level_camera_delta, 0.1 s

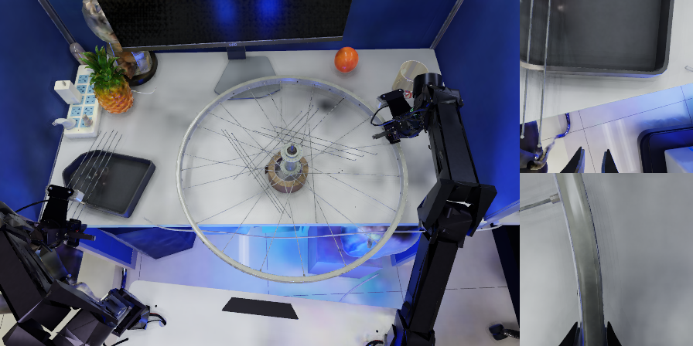R 342 833 485, -10 96 26, 94 1 35, 13. L -451 791 222, 13 89 44, 97 -3 -22, 11. Camera 886, -2 91 41, 100 2 0

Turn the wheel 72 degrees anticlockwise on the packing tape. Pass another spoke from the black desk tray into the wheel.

R500500500500500500487 L478507506505504500499
